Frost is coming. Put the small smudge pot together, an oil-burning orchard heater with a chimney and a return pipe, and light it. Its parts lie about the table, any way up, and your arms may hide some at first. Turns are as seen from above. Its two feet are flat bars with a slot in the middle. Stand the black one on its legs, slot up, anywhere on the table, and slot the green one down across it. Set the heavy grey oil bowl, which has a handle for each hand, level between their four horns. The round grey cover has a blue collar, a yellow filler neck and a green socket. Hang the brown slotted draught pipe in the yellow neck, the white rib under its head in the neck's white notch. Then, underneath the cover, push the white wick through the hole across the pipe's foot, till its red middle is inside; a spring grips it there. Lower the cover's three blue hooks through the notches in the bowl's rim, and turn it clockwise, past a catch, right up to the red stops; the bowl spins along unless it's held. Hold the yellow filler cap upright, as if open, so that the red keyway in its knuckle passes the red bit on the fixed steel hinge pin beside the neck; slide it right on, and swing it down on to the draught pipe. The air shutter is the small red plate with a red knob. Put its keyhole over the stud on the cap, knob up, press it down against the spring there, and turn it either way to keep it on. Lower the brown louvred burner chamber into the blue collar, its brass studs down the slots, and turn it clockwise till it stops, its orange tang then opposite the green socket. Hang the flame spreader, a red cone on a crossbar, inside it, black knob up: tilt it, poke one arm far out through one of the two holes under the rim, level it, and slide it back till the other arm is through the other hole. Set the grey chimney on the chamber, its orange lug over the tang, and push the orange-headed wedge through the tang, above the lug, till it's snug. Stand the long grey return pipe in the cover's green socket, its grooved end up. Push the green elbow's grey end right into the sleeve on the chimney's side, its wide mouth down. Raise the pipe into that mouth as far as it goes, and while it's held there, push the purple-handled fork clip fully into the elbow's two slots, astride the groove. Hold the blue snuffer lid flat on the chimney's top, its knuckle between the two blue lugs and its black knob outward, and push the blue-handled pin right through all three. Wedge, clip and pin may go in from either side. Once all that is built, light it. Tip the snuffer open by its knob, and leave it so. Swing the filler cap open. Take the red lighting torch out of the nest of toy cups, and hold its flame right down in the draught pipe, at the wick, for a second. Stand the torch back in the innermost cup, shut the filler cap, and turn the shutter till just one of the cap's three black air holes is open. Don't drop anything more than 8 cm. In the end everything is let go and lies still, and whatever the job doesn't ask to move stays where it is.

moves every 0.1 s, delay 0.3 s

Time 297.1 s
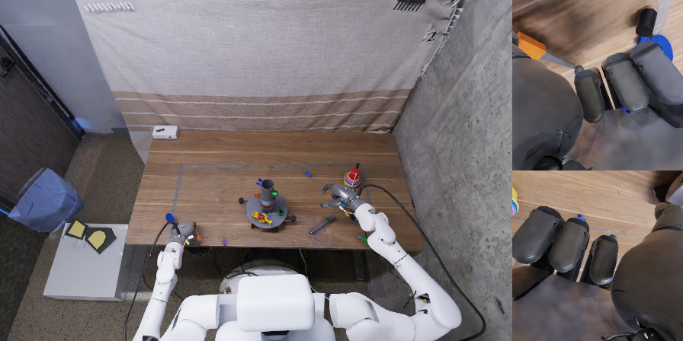C557 R570797402455589507474495404058e634751279 L417843376503600498464503593072e403777249

L495501504500519501490
L496501503499519501490
L497502503499519501490
L498501504500519500490
L498501504500519500490
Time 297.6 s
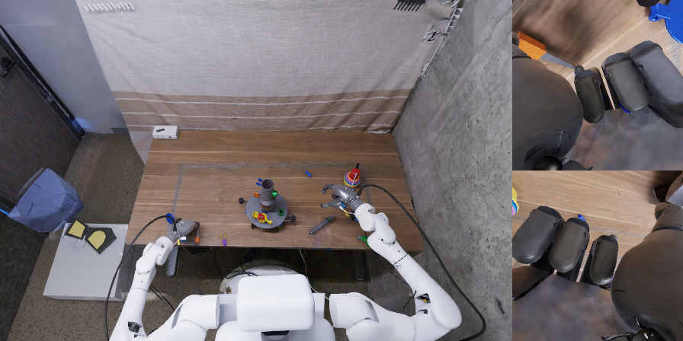C557 R570797402455589507474495404058e634751279 L417844376501600497499503600072e393768259

L498502504499519500490
L498502505499519500490
L498500507500519501490
L499498508501519500490
L501500508501512499490
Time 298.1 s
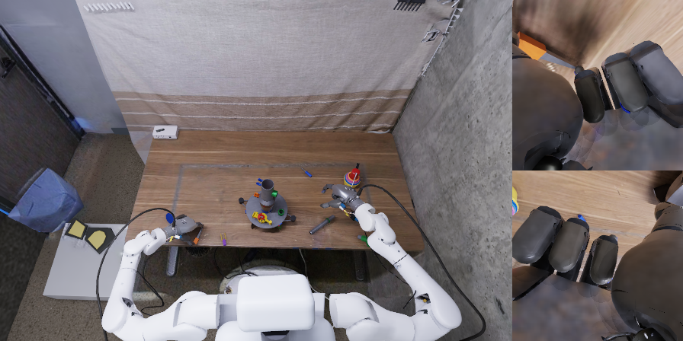C557 R570797402455589507474495404058e634751279 L417845376500600496535503594072e387763276

L502502508500505499490
L502506504500503500490e500495513
L502504502500502500519e498494508
L499503499499501500519
L500502499499500500516
